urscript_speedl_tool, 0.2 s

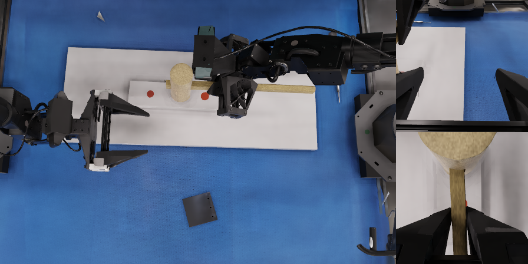R 51 693 240, -49 87 4, 5 -2 100, 10. L -82 671 139, 100 5 -2, -2 0 -100, 65. Camera 794, 4 98 21, 100 -4 0

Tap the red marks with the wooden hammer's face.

speedl(in_tool([-0.098, -0.002, -0.089, 0.00, 0.02, 0.00]), a=5) # right
rq_move(255) # right
speedl(in_tool([0.000, 0.000, 0.000, 0.00, 0.00, 0.00]), a=5) # left
rq_move(0) # left
